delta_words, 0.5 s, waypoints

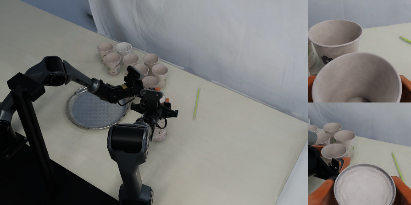R 17 1031 990, 22 33 92, 97 0 -23, 56. L -13 1151 1196, 72 34 61, 64 0 -77, 78. Camera 1215, 0 72 69, 100 0 0

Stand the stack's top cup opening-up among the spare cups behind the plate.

R left 1 up 74 away 1 tipaway 1 tipleft 1 close 10 L left 36 up 25 near 25 tipnear 1 open 18
